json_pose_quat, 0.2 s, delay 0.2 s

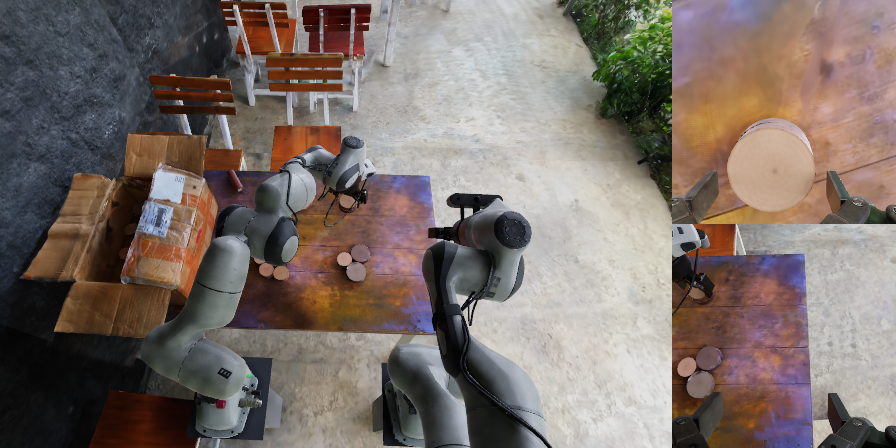R 350 -345 385, 46 -1 -89, 0 -100 1, 88. L 672 -67 39, 0 0 -100, -32 -95 0, 88. Camera -149 -35 1277, 50 1 -86, 4 -100 1
{"right": {"position": [0.350, -0.345, 0.385], "rotation": [0.003, 0.972, 0.000, 0.235], "gripper": 0.088}, "left": {"position": [0.672, -0.067, 0.039], "rotation": [0.002, -0.986, 0.164, -0.002], "gripper": 0.088}}

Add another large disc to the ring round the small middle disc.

{"left": {"position": [0.679, -0.069, 0.032], "rotation": [0.000, -0.986, 0.169, 0.004]}}
